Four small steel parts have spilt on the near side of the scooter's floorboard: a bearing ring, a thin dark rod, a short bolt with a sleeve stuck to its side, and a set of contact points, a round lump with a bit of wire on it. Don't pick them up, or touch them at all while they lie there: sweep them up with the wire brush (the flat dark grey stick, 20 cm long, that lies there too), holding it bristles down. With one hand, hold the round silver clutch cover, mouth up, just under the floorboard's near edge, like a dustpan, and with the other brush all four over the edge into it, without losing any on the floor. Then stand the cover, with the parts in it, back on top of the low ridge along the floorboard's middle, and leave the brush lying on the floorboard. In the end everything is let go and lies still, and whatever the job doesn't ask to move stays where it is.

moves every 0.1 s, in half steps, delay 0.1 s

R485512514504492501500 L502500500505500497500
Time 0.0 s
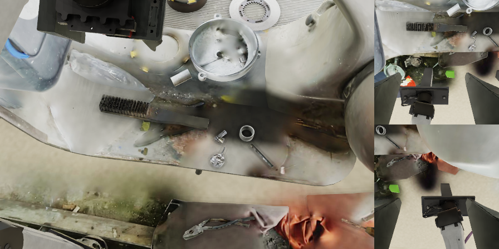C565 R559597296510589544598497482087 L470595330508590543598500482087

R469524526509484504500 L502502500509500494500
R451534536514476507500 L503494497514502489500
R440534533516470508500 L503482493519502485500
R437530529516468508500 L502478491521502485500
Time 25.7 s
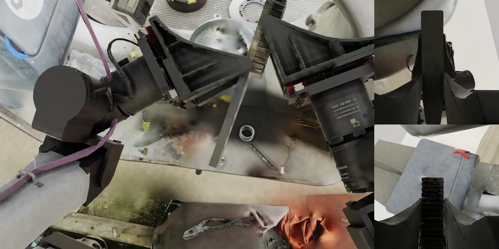C565 R520594329470475592517593531028 L507598318590472533485408463027

L500504502
L500504502
L500504502
L500504502
L500504502
L500504502
L500504502
L500504502
L500504502
L500504502
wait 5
R502498500500500500528
R502498500500500500528
R500498500500500500524
L497492497
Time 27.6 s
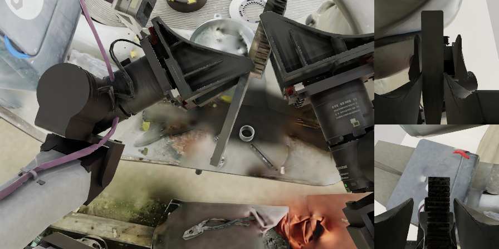C565 R520594329470475592516594531054 L507600319590474534487408464027

L497492495
L497492497
L497492497
R510498498 L491492496
R517498494 L483494496
R528498487 L470496495
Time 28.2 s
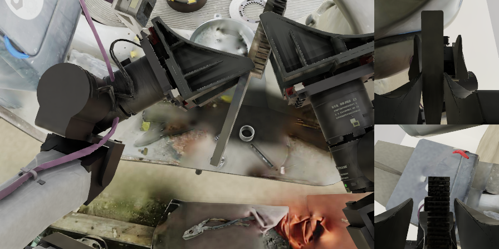C565 R520594329470476592516594530054 L507600319590473534487408463027

R537498481 L462500495
R532516486495500495500 L461516493499502506490
R523536493488502491500 L467528489502502516490
R517558502476506485500 L466548487508502527490
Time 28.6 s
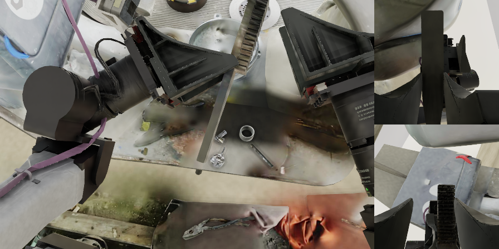C565 R525591328471475592517594531054 L502601321590475536489408463027

R518566506471512480500 L463558484519500537490
R514560509470518478500 L467566481528502543490
R509546514474522477500 L470564476537504545490
R502534518476524477500 L473562471543508545490
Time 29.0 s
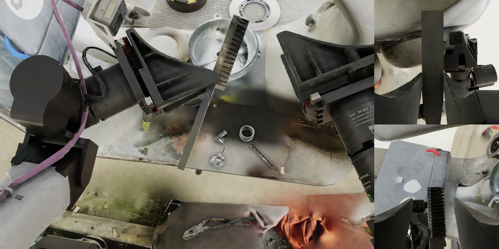C565 R527604328473497596528596510054 L497611321592492539507407465027

R499536521475524473500 L473558471548508546490
R496546526471526472494 L470552470554510545490
R494548528470526470494 L467546473558512544490
R494542528470528470493 L462542476557512542490
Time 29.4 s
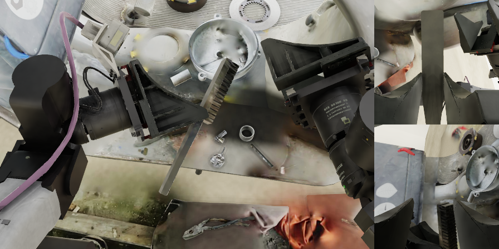C565 R523612330484521596542590488049 L491626316592515537531416456027

R494538528470528470500 L458540477557512540490
R503522522483522479500 L471512490551512525490
R503520522483522481500 L469510491551512525490
R499530521477522479500 L463524482541510527490
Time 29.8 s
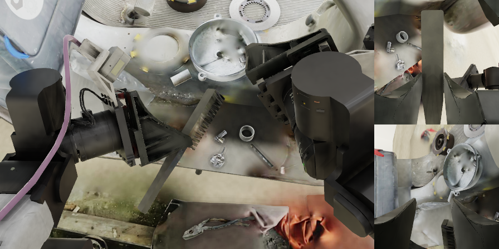C565 R522616332495536593552581472046 L486634312589526537543429445027

R487540526472524476493 L456532479543510535490
R486542526472526476493 L456532486548512538490
R487540524474526477493 L458528497547514542490
R487536524477524479500 L456524506546514547490
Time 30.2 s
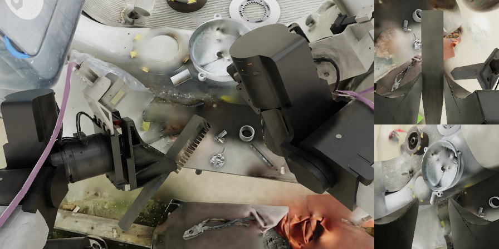C565 R519623334509553584561564453039 L479643306585538537553443438027

R488534519481522482500 L458514514544514549490
R488534519483520481500 L456510521542514550490
R490536517483520481500 L456506523536516549490
R490538521483520479500 L456506523532516548490
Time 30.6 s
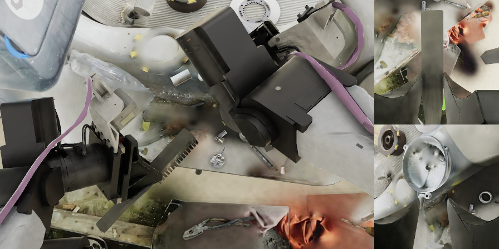C565 R516628336523563574563548439036 L474647305576554538560467427027

R493540524480522478500 L458508524527516547490
R499538529480524476500 L462510523523518544490
R500526525490520484500 L474502520517514531490
R506522527493518487500 L482502519515510521490
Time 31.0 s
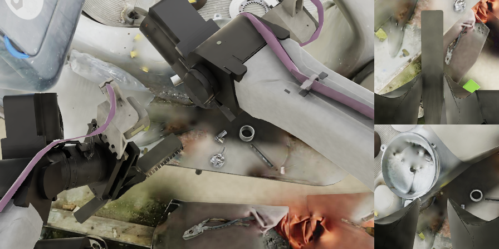C565 R514634338538570561562530427036 L468651307563567538559489420027

R514516523492518485500 L490500517513508513490
R517518527492518483500 L495500514511506510490
R518522525492516483500 L497502513508506508490
R519518520495512487500 L500500508505504503490
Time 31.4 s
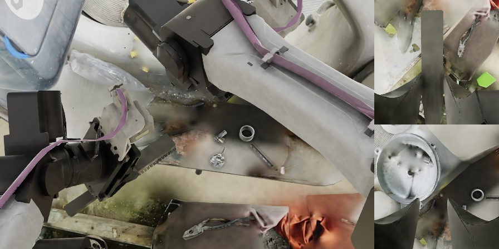C565 R512635340545571554559522422036 L465652309557572539557499418027

R523514521497512488500 L503502505
R527514518495512487500 L505504505503502497490
R529518520492514485500 L507508503
R527520520493512487500 L508512498
